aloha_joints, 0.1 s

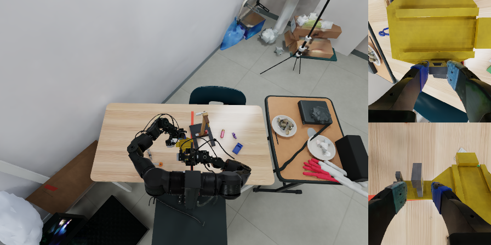R joints 30 29 -66 118 23 22 -64, 205 43 172, 24 51 -82, 95 4 30, 27. L joints -63 -37 73 70 72 -9 -69, 320 54 184, -9 -59 -80, 19 78 -60, 20. Camera -160 24 1328, 46 2 -89, 4 -100 0
[-1.103, -0.647, 1.272, 1.219, 1.257, -0.157, -1.212, 0.21, 0.530, 0.509, -1.156, 2.060, 0.410, 0.388, -1.115, 0.29]

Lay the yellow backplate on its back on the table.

[-1.103, -0.647, 1.272, 1.219, 1.257, -0.157, -1.212, 0.00, 0.527, 0.489, -1.168, 2.025, 0.390, 0.394, -1.090, 0.29]
